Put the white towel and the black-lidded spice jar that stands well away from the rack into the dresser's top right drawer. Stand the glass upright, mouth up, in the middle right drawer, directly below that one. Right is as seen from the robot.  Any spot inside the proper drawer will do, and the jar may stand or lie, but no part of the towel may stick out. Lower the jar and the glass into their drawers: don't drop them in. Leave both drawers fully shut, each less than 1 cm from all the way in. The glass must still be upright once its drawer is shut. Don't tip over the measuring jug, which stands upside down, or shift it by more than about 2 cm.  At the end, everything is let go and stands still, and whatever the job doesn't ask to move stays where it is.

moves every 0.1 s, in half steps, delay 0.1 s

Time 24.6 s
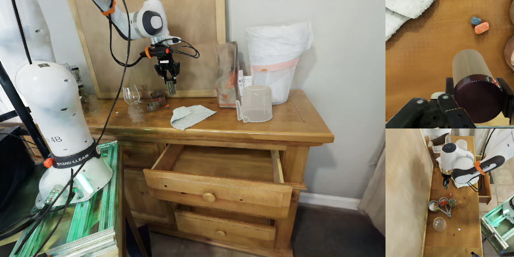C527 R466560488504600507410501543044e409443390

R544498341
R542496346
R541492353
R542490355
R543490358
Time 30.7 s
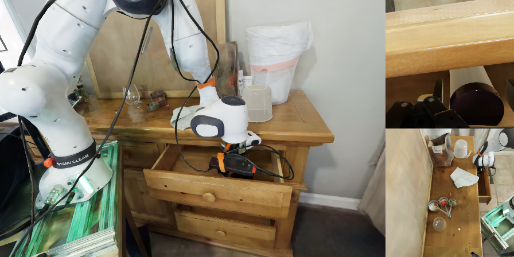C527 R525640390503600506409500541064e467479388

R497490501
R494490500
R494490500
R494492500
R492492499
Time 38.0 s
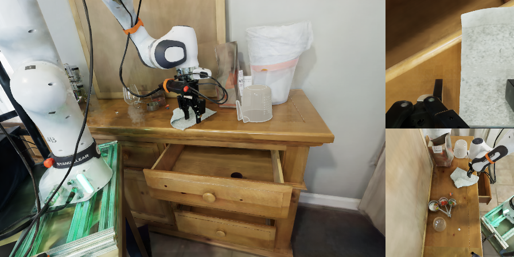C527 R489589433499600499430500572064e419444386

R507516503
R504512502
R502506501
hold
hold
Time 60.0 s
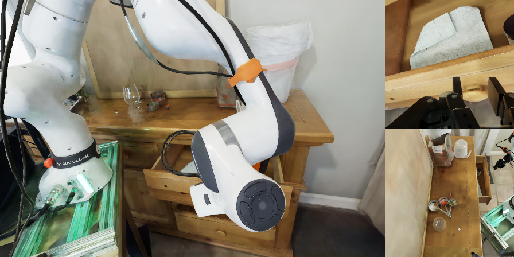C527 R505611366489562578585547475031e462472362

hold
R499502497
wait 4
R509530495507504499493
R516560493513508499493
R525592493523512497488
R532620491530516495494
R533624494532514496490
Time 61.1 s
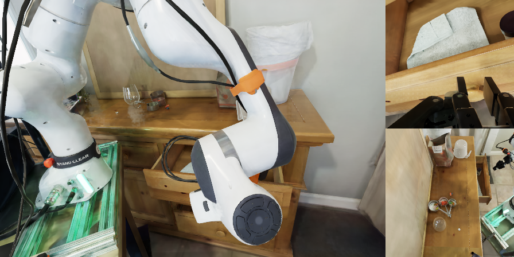C527 R506617365493558581583548473017e465478358

R531618498532512496495
R531600508524508495495
R532584517518504494500
R530562527511500494500
R529544536509498495500
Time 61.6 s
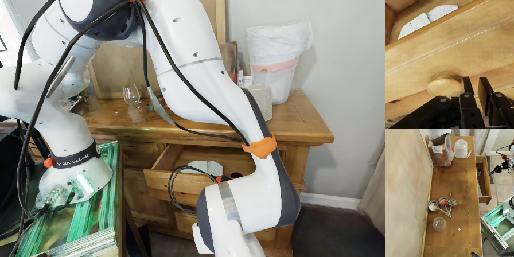C527 R508633366498548588582551473012e472494350

R527528539506498496500
R523522540504500495500
R521520539
R518522540
R516524541
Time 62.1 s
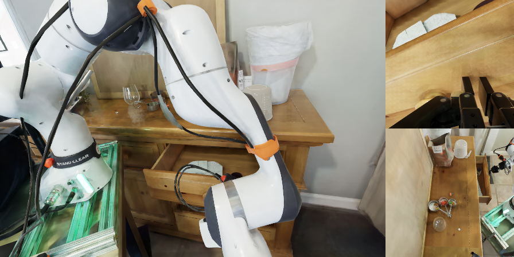C527 R512634372498546589583550476012e473497351

R516522545
R523522570
R529522592
R536520618
R538518634
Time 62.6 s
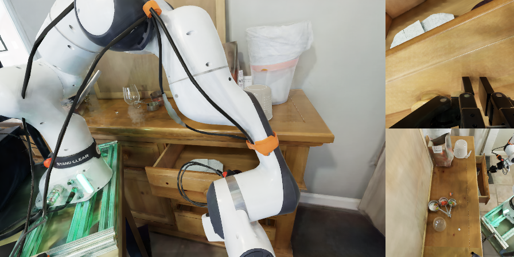C527 R514635378499546589584549476012e474497354

R537516641
R537514643
R533512635
R531510625
R525510608
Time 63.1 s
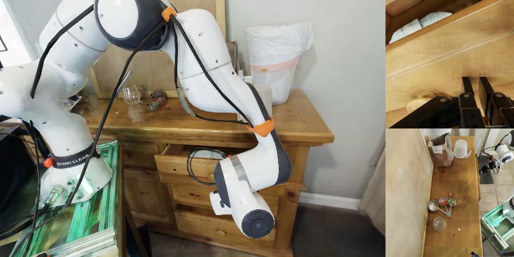C527 R521636399498546589584549476012e476497362

R520510593
R516510576
R512510565
R512510561
R512510561
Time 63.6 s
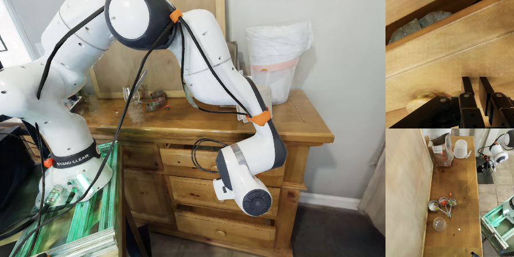C527 R524636409499547588584549475012e476497367

R513510564
R514510566
R513510568
R514510571
R514510571
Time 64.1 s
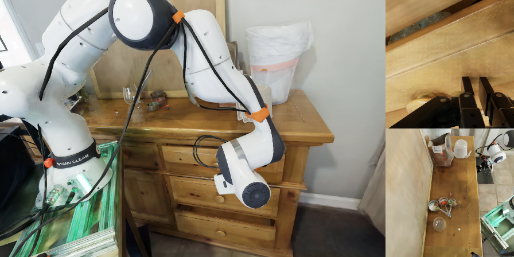C527 R525636414499547588584549475012e476496368

R514510571
R508510553
R504510536
R500500500500500500500
R500500500
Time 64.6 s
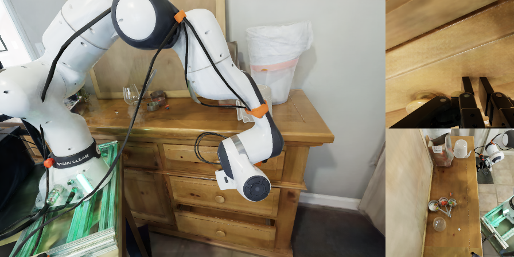C527 R527635417499548588584548475012e476496370

hold
hold
R495506502
R492508503
R492508503
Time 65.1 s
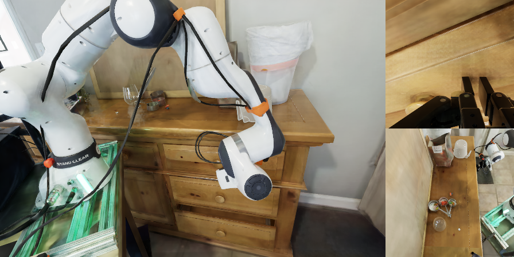C527 R527634417499548588584548475012e476496369

R479526483
R466542462
R453574442
R444600425499500497500
R445630439496496494523
R450648458492494492523
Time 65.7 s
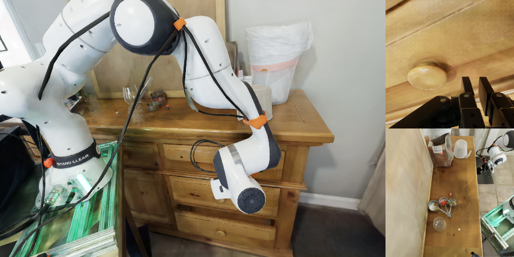C527 R519644408499549587583550473015e478502366

R462660482489492491538
R473666498487490490529
R482660506487490490535
R486652507487492488526
R492636514489494489526
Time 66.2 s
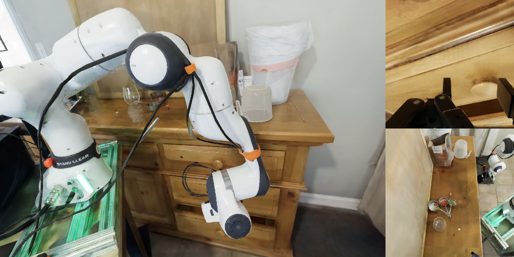C527 R510669406496555583585546474058e480518365

R499620519489494489518
R506600533493496491509
R510586543495498491500
R513570548497498492500
R511560548497498492500
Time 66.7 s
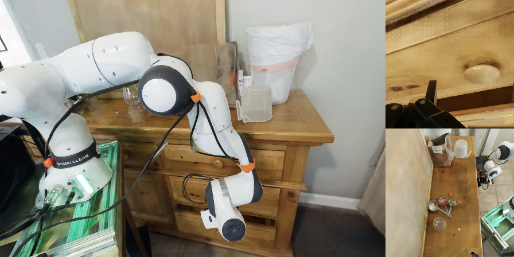C527 R509683413495557582586544474076e480531368

R510552539496500494500
R509548530496500494500
R508544523
R506542518
R504538510
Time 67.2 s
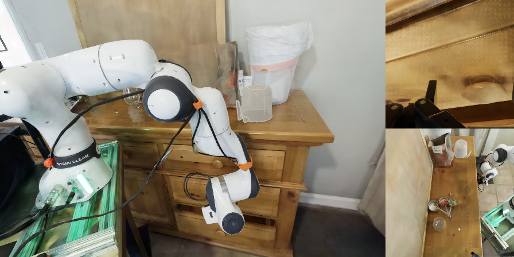C527 R509687420495558581587543475076e480535372

R503532503
R502528501
R503526499
R503526499
R503526499
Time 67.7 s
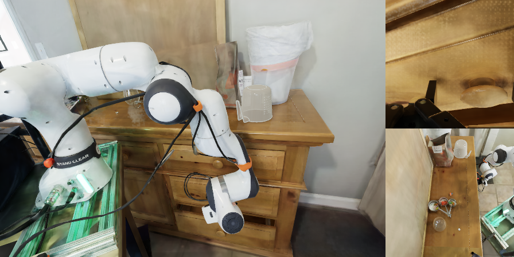C527 R510688420495558581587543475076e480537372

R501524498
R499518497
R499510497
R500502496
R502498496
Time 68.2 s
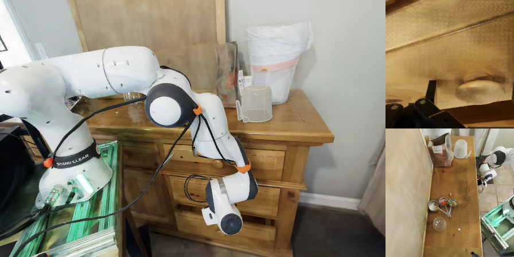C527 R510692420496559581587541474076e479540373

R501494498
R500494500
R497494501
R497494501
R497494501
R497494501
R497494501
R497494501
R497494501502500501460
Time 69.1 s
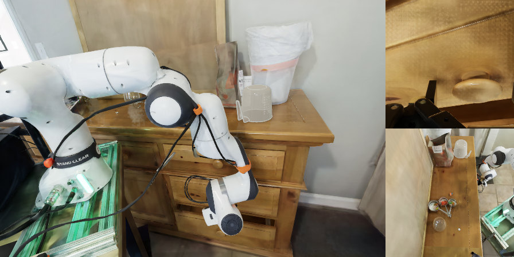C527 R510692420496559580587541474076e479540374

R497494501502500501460
R497494501502500501460
R497494501502500501460
R499494502502500501460
R499492502502500501460
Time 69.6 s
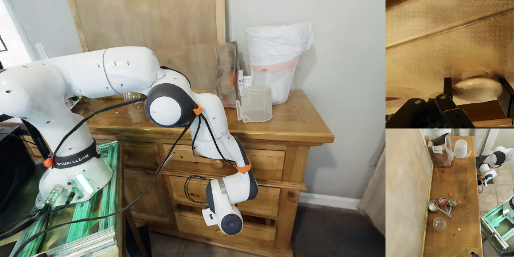C527 R510692420497559580587541474048e479540374

R494488482502500501460
R490484466502500501460
R484484439
R477482415
R468482389
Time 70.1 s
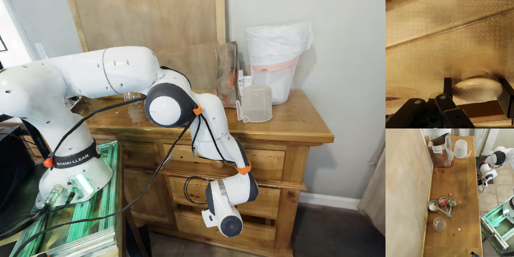C527 R509692416497559580587541474048e479539371

R464482373
R461482363
R460482360
R461482363
R462482367
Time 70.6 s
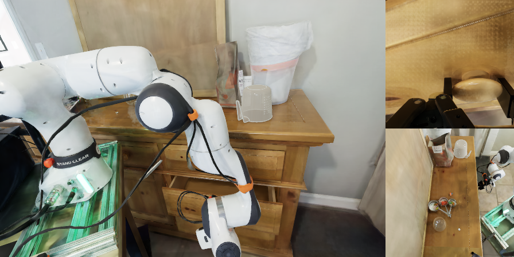C527 R503692396497559580587541474048e478539363

R462482372
R463482374
R467482387
R469482396506500500490
R476482417508498501490
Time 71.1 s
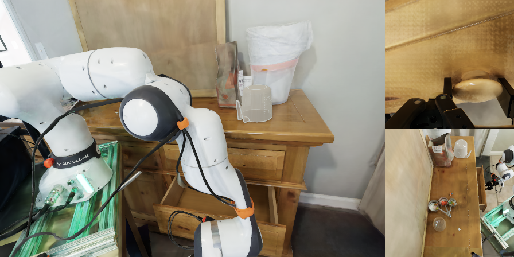C527 R496692371497562579587540472048e476539352

R481482431508498501490
R485482448508498501490e481504451
R487482458508498501490e482502454
R488482461508498501490
R488482461510498502490
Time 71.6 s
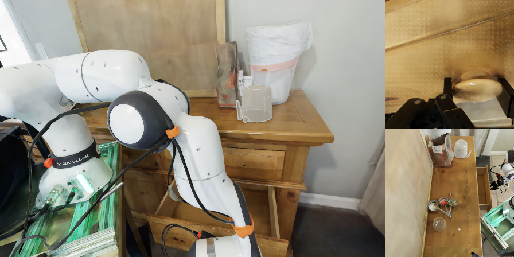C527 R493692360497562578587540471048e474540346

R489482463510498502490
R488482465510498502490
R491482470510498502490
R492482477510498502490
R494482482510498502490
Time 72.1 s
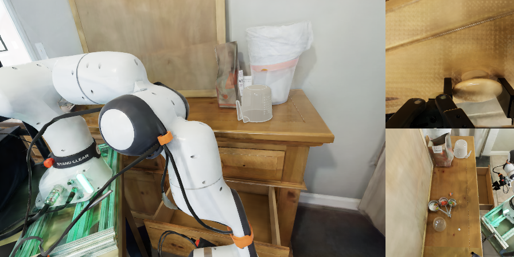C527 R491692355498562579587540471048e472540342

R495482487508498501490
R496482490508498501523e488498471
R497482490508498501523e486498471
R497482490508498501523
R502486490506500500516
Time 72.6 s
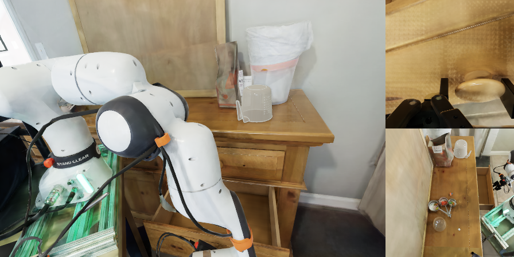C527 R490691354497560580587540473063e472540341

R504494495504500502508
R504500500
R506504502
R506506502
R504508502
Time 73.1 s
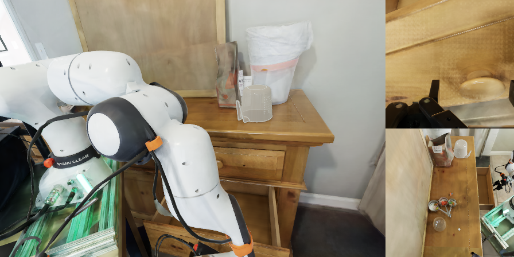C527 R490689354497558581587541474070e471539338

R501508498
R497508497
R497508497
R497508497
R497508497
R497508497
R498488473
R501466451
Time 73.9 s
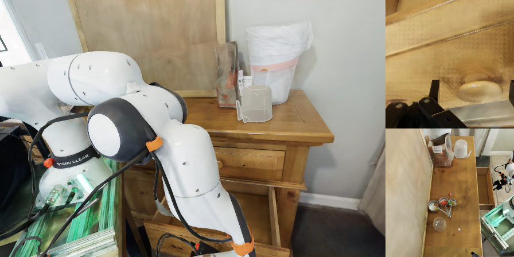C527 R491689354497558581587542474070e471538338

R505444452497488492500
R509420467498480484500
R514406493499468476500
R510400513499460471500
R504398528495456470500
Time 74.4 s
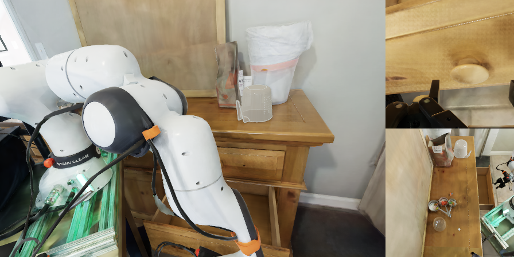C527 R493682346492562578593533483070e472532338

R499398534493452469500
R496400535491452468500
R494400534490452468500
R492402531490452468500
R490402530490452466500
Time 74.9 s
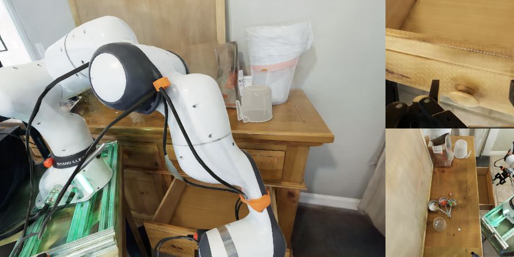C527 R496668350482567572598515510070e475517346

R488394534490456468500e490364550
R489386543491458470500
R486366559490464477500
R485348574490470483500
R483336584488474487500
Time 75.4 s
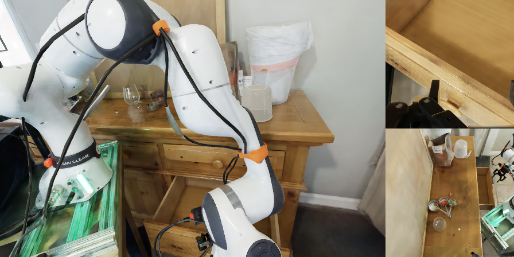C527 R498652356476574562594503533070e474497356

R479330589486476486500
R475328587486480488500
R472330584485482489500
R471332581487482490500
R471334581487482490500
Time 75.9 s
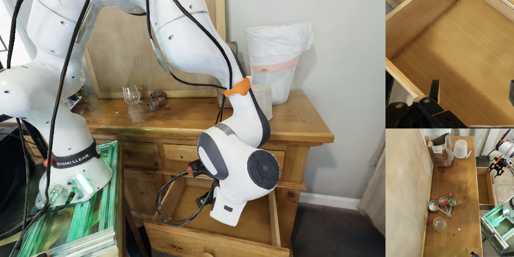C527 R499626371472580553588500547070e462473368

R472336579487484490500
R472338579487484490500
R472340579487484488500
R471340581487484488500
R466344588489484489500
